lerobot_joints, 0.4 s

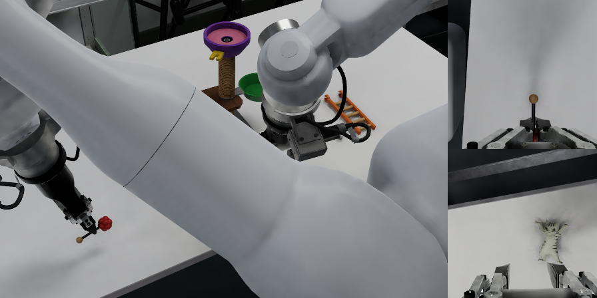R joints 48 74 -89 111 -6 -17 -73, 425 -36 66, 33 -19 -92, 24 96 -12, 40. L joints -72 -56 145 -94 107 3 -41, 464 278 52, 4 -29 -96, 99 12 0, 3. Camera -211 454 807, 64 -39 -66, -52 -85 0
{"right_j1.pos": 48.0, "right_j2.pos": 74.1, "right_j3.pos": -89.3, "right_j4.pos": 110.6, "right_j5.pos": -6.3, "right_j6.pos": -17.1, "right_j7.pos": -72.9, "right_grip.pos": 46, "left_j1.pos": -72.2, "left_j2.pos": -56.1, "left_j3.pos": 144.9, "left_j4.pos": -93.7, "left_j5.pos": 106.8, "left_j6.pos": 2.7, "left_j7.pos": -40.7, "left_grip.pos": 4}

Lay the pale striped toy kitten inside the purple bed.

{"right_j1.pos": 46.9, "right_j2.pos": 74.9, "right_j3.pos": -86.3, "right_j4.pos": 111.2, "right_j5.pos": -1.8, "right_j6.pos": -27.2, "right_j7.pos": -70.6, "right_grip.pos": 47, "left_j1.pos": -72.2, "left_j2.pos": -56.1, "left_j3.pos": 144.9, "left_j4.pos": -93.7, "left_j5.pos": 106.8, "left_j6.pos": 2.7, "left_j7.pos": -40.7, "left_grip.pos": 0}
